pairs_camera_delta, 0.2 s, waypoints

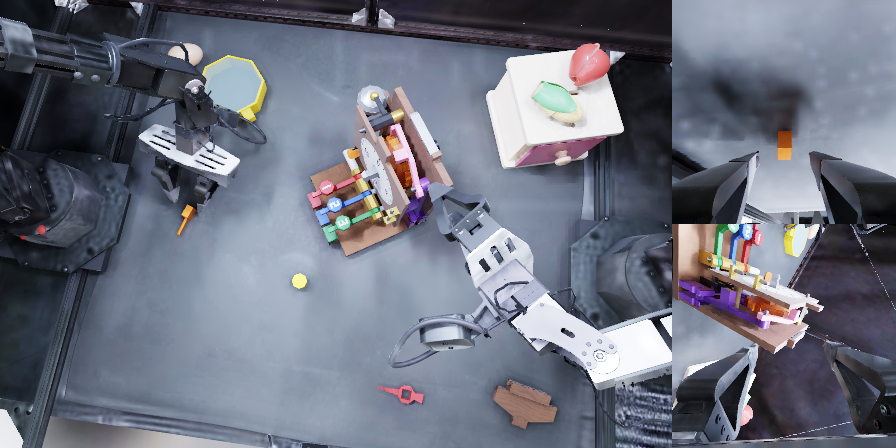R 130 -21 506, -45 -62 65, -49 -43 -75, 67. L -246 -38 717, -21 66 72, 92 39 -10, 38. Camera 718, -1 -23 -97

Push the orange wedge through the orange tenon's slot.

R: position x=+0 y=+0 z=+0 rotation rx=+0.0 ry=-0.1 rz=+0.1 grip=+1 | L: position x=-2 y=+8 z=+6 rotation rx=-0.1 ry=+0.5 rz=+1.0 grip=-1
